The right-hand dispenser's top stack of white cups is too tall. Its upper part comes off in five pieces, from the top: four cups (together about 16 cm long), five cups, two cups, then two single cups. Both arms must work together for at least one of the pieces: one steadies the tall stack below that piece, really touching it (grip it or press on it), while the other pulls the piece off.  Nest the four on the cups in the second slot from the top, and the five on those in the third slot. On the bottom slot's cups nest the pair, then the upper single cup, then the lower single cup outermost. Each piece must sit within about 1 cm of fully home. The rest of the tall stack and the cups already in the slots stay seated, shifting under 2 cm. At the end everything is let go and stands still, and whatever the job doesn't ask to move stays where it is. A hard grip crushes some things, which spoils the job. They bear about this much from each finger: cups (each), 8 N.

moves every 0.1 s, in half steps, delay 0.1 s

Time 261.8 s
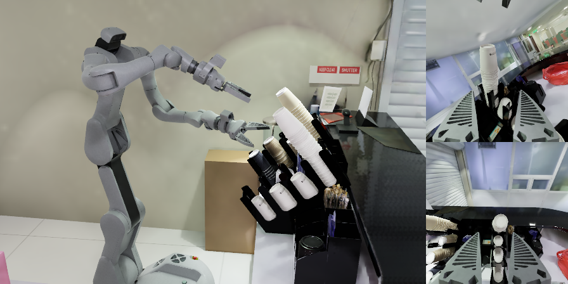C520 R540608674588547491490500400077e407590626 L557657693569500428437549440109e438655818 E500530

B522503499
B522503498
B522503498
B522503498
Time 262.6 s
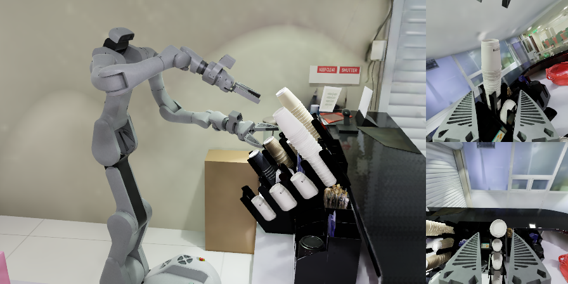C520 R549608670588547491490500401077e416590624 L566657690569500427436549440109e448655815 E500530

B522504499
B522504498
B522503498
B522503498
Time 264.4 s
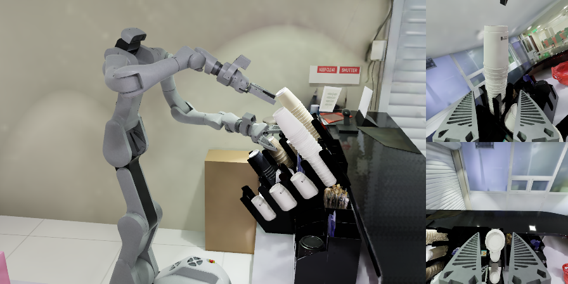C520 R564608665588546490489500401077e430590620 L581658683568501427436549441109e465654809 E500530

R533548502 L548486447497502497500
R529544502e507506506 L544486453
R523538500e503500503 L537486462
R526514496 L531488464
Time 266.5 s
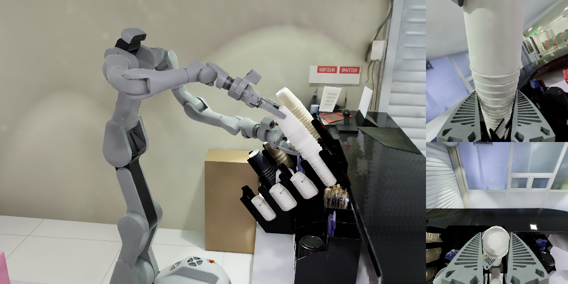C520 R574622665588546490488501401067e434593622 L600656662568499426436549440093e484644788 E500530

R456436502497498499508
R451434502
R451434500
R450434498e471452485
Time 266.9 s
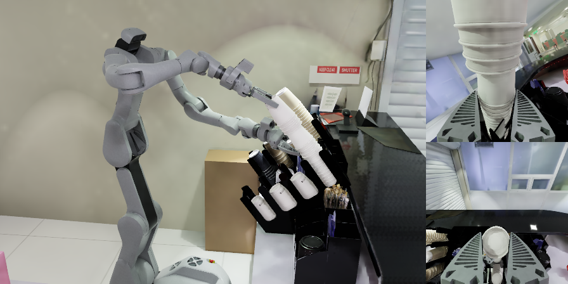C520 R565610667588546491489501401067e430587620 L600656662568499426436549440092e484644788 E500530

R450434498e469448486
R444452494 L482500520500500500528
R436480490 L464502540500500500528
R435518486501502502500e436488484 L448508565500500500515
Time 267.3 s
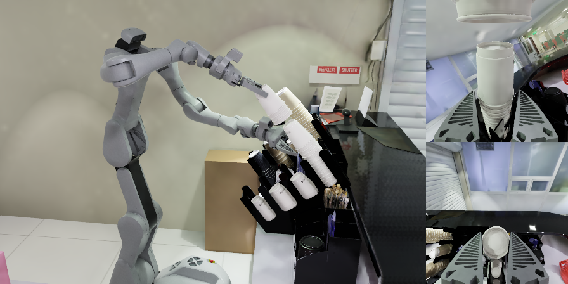C520 R554602668588546491489500401067e423580617 L597655664567498426436549441111e481646791 E500530

R440536484e437500486 L433512577
R446536487 L428528581506502515500
R446544487500502500500 L428540579510506531500
R462564489 L424546587509510539500
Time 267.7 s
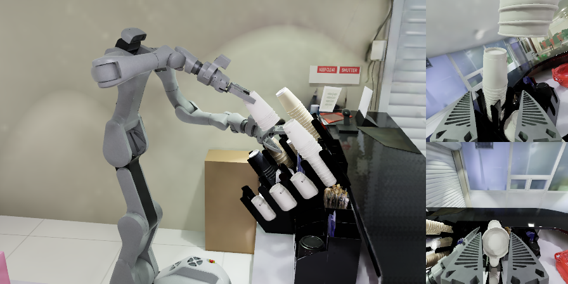C520 R542609666588547490489500401067e411582614 L584658678566504425432546443119e469653806 E500530

R478576493500502504500 L417554592511512545500
R516584502 L413558591514514546500
R548582507 L412554589514514546500
R564582512502500506500 L418550587512512542500
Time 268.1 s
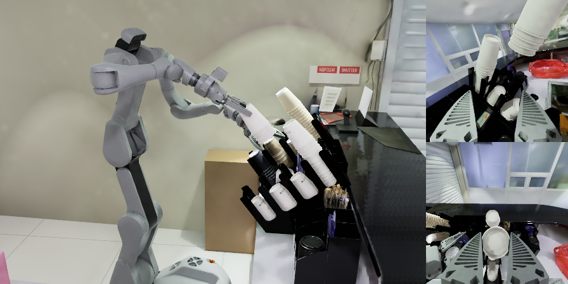C520 R542622665587548489487500401067e409587614 L568668697553530421415525453119e460652822 E500530

R568580516502500506500 L420548582511512541500
R561564515 L434540568509510535500
R550556513 L451532555508506527500
R543546505e537504512 L472516528503504514500
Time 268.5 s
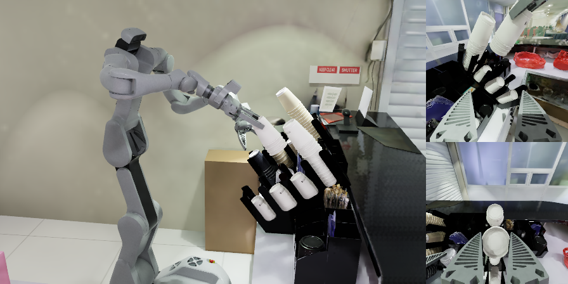C520 R555635667586550489487500401067e421592617 L553677712536548420408505461119e458648832 E500530

R539542500e532500511 L490504508
R544518496
R543522494
R523520498
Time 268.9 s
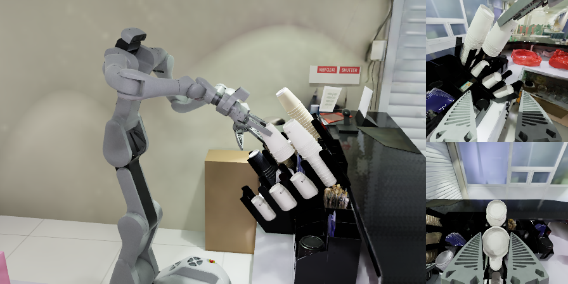C520 R563642667586550489487500401067e426593619 L551678714533550420407501462119e458646834 E500530

R506512500
R500506500
R499506498
R499506498
R499504498
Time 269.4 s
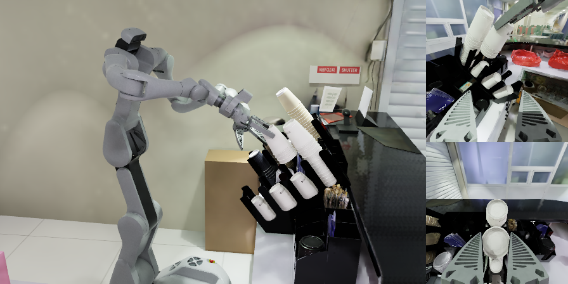C520 R565644667586550489487500401067e428594620 L551678714533550420407501462119e458646834 E500530

hold
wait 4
R504510499501498502500
R508520499
R512526498
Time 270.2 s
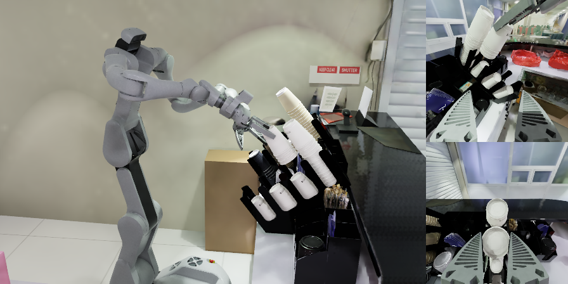C520 R566645666586550490488501401067e428594620 L551678714533550420407501462119e458646834 E500530

R515526501
R517522500
R518522502
R518524502
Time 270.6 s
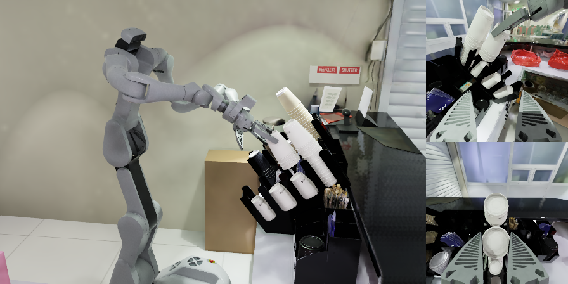C520 R569650666586551490488500401067e430596621 L551678714533550420407501462119e458646834 E500530

R518524502e516500509
R518524502e516498509
R522510502
R522512500
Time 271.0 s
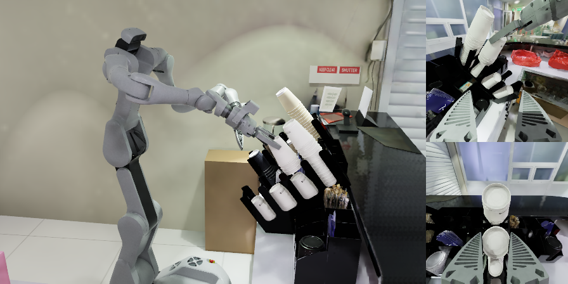C520 R572656665585551490488501401067e433597623 L551678714533550420407501462119e458646834 E500530

R520520501
R518524502
R518522502
R518528502
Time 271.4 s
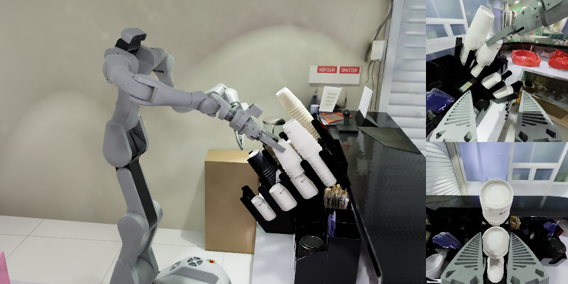C520 R576659665586551490488500401067e435599625 L551678714533550420407501462119e458646834 E500530

R520532501
R524542501
R525552499
R529554502
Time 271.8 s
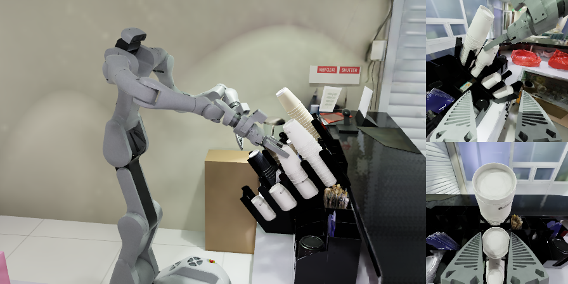C520 R581666664586550490488500401067e438602628 L551678714533550420407501462119e458646834 E500530

R529552502
R527550503
R525548503
R520542503499500498500
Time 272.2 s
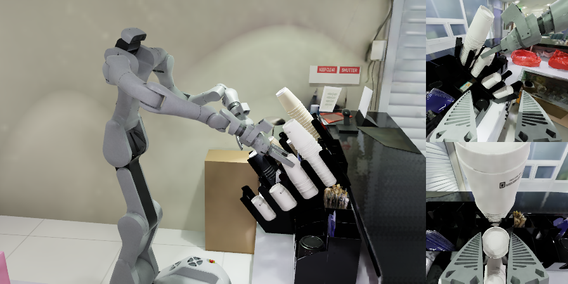C520 R587676663586551490488500401067e442608632 L551678714533550420407501462119e458646834 E500530

R519538504e507536523
R510524505500500500514e501526515
R500514504501500502510
R500502504500498500505
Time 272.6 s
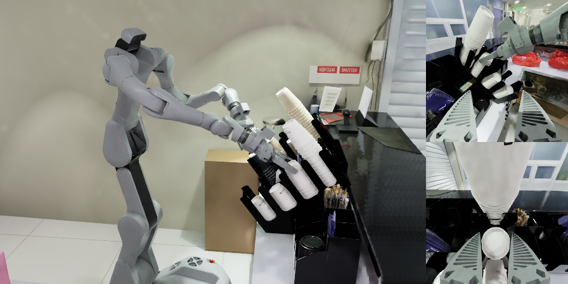C520 R590682663586550489488500401075e444613636 L551678714533550420407501462119e458646834 E500530

R501496504
hold
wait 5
R486484503
R472466504
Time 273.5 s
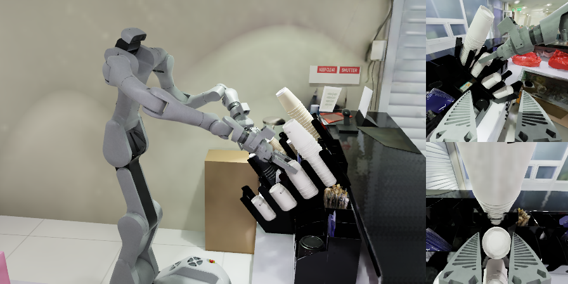C520 R589682664586550490489500401077e443612635 L551678714533550420407501462119e458646834 E500530

R466450500
R463446499
R460438501
R455430500501502502500
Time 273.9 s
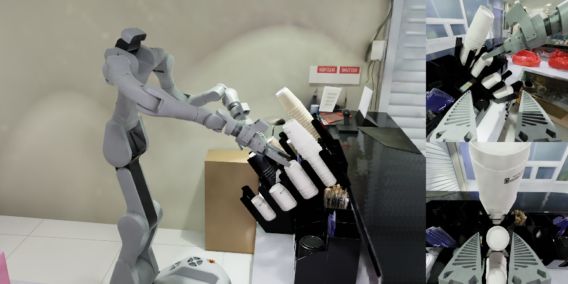C520 R582674665586550490489500401077e438608630 L551678714533550420407501462119e458646834 E500530

R449416500
R445406502501500502500
R443404503500500504500
R442400501e465462475
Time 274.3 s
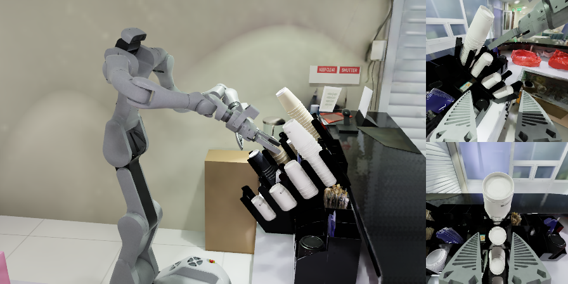C520 R570659667584553491488501401077e432600623 L551678714533550420407501462119e458646834 E500530

R467392498499500503500e483458485
R487400494500500506500
R534402489500500504500
R569414484499502503500
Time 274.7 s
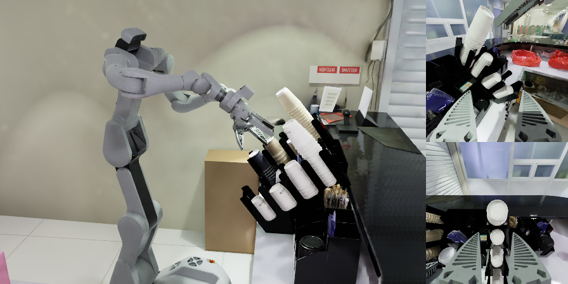C520 R565640667582556491488501401077e431591621 L551678714533550420407501462119e458646834 E500530

R571434490
R557448497501498502500
R530472499
R511484500
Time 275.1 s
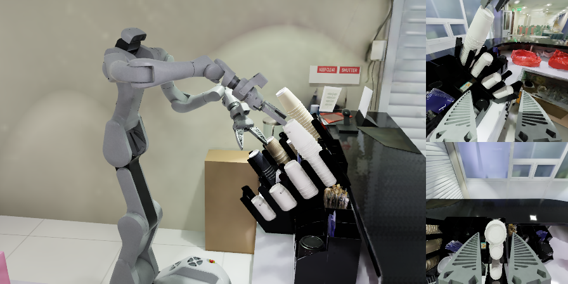C520 R576629665581558491488501401077e439584625 L551678714533550420407501462119e458646834 E500530

R501494504
R501494502
R503494501
R503496501
hold
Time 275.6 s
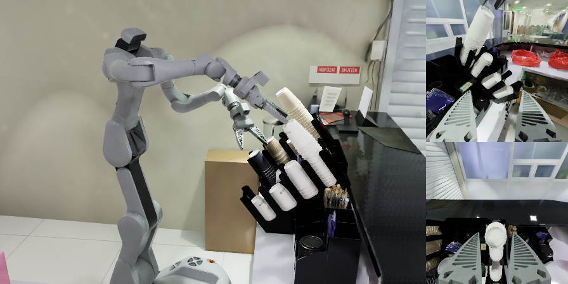C520 R577628665581558491488501401077e440583625 L551678714533550420407501462119e458646834 E500530

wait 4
R508508499
R516518498
R520526497
R520532497
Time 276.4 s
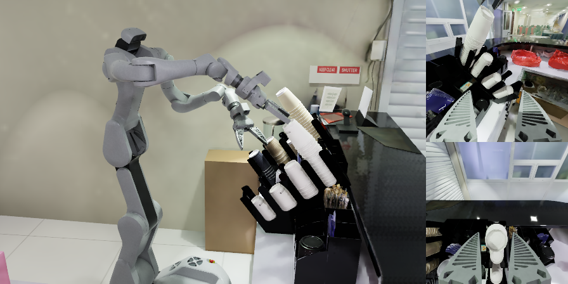C520 R580628665581558491488501401077e441583626 L551678714533550420407501462119e458646834 E500530

R521530498
R521530498
R520530497498502501495e512500510
R520532497498502501495e512498510
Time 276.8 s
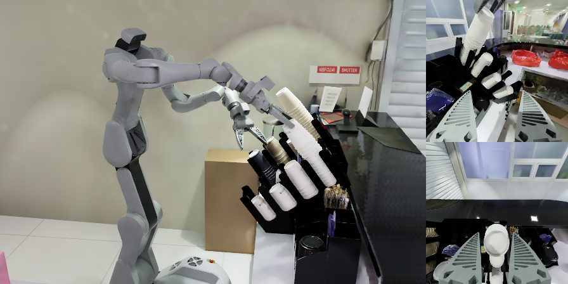C520 R584634664581558491488501401076e444585628 L551678714533550420407501462119e458646834 E500530

R515508501499500498495
R506498500499500498495
R503498497499500498495
R503498497
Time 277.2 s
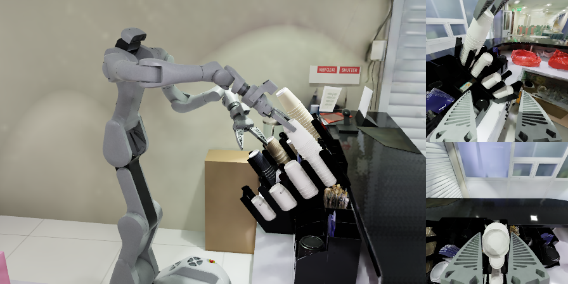C520 R586636664581558491488500401069e445585629 L551678714533550420407501462119e458646834 E500530

hold
R500500496
hold
hold
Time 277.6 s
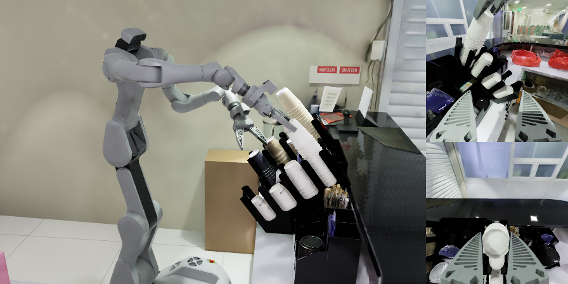C520 R586636664581558490488500401068e445585629 L551678714533550420407501462119e458646834 E500530

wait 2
R492484501501500502495
R484466502501500502495
R469446503
R457436506500500500508
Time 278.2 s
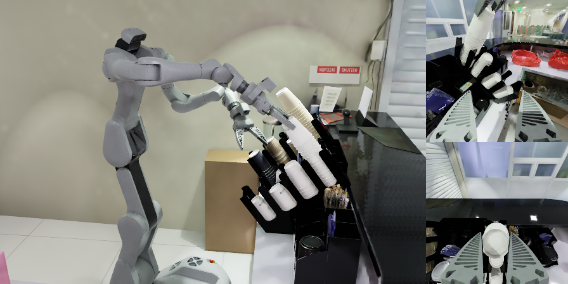C520 R583633664581558490488501401067e444583628 L551678714533550420407501462119e458646834 E500530

R453432505
R453432505
R453432505
R453434505
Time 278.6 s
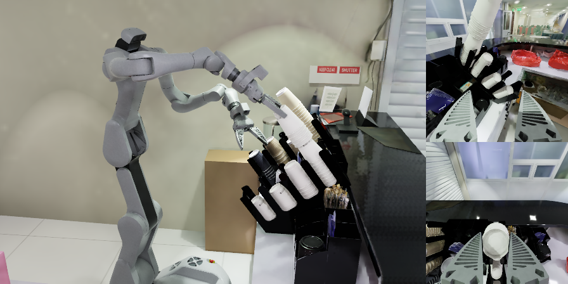C520 R574621666580559491488501401067e438577624 L551678714533550420407501462119e458646834 E500530

R442456505e461462483
R432478507e452468480
R429514506500500500500
R427552507
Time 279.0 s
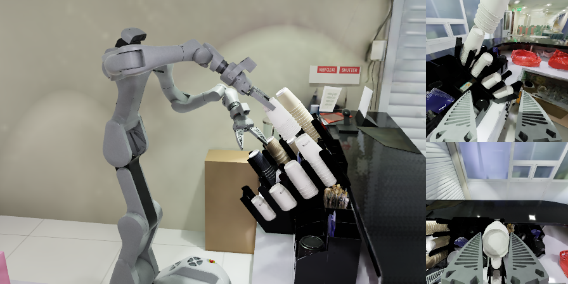C520 R562615667580559491488500401067e431573621 L551678714533550420407501462119e458646834 E500530

R424580508501500504500
R422590509502500506500
R423590506502502506500
R424590508502502506500e450534487
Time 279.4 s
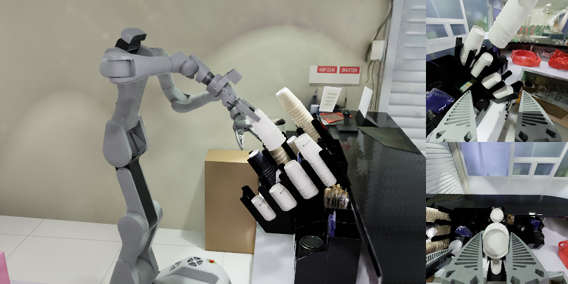C520 R547629669579560491489500401067e421579617 L551678714533550420407501462119e458646834 E500530

R445586506e463528493
R470572505
R493572503
R504578500
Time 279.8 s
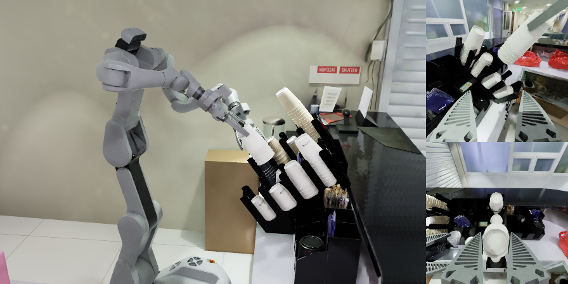C520 R538645670579561491488500401067e415586615 L551678714533550420407501462119e458646834 E500530

R517570500
R522564500
R513538501
R501518502
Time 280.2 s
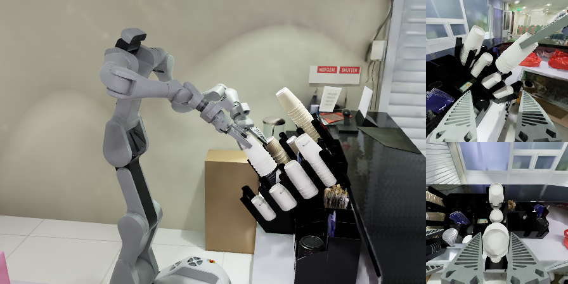C520 R542657669578561491488501401067e417591616 L551678714533550420407501462119e458646834 E500530

R499506503
R500504500
hold
hold
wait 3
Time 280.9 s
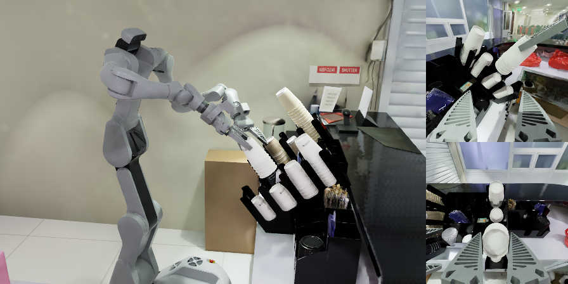C520 R542659669578562491488501401067e418591616 L551678714533550420407501462119e458646834 E500530

hold
R504508500501498502500
R511516500501498504500
R515522499
R515522501
R515522501
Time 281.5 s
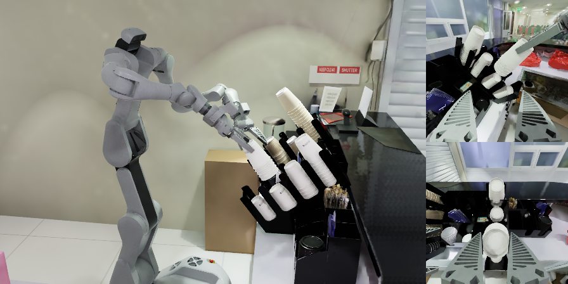C520 R544662669577563492489501401067e420592617 L551678714533550420407501462119e458646834 E500530

R516520498
R516520498
R516522498e517494504
R517522500e517494504
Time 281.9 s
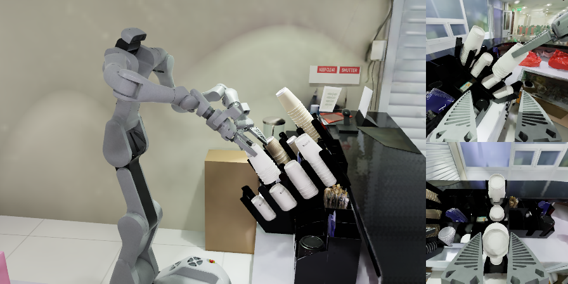C520 R547667669577564492489501401067e422593618 L551678714533550420407501462119e458646834 E500530

R525506499
R523510498
R518518497
R516520498
